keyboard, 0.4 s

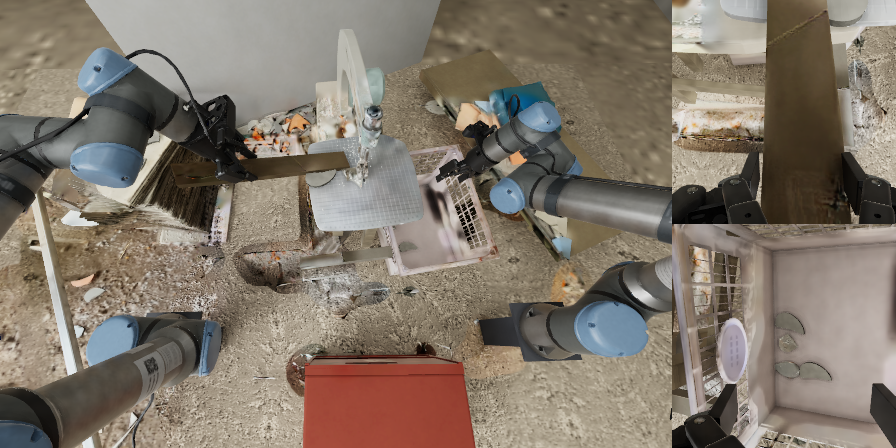R 370 760 470, -34 94 4, 93 33 19, 87. L -199 557 379, 47 88 6, 13 0 -99, 56. Camera 1143, 1 92 38, 100 -1 0

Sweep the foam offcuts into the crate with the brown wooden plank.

R> x1 L> s21 q4 x40
